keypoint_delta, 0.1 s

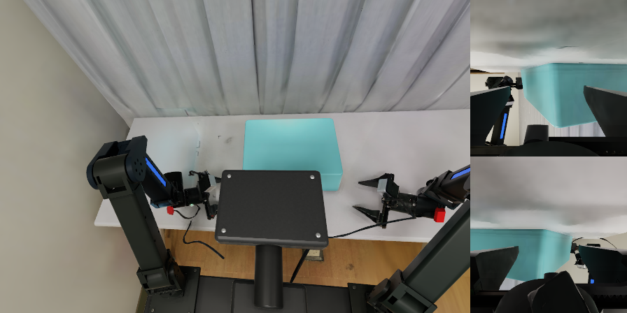R 305 744 275, -84 35 40, -42 3 -91, 84. L -127 741 310, 90 36 26, -27 -1 96, 84. Camera 778, -11 85 52, 99 13 0

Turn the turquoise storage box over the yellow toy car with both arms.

R498498498499501501495493493 L501501495500500503503493494
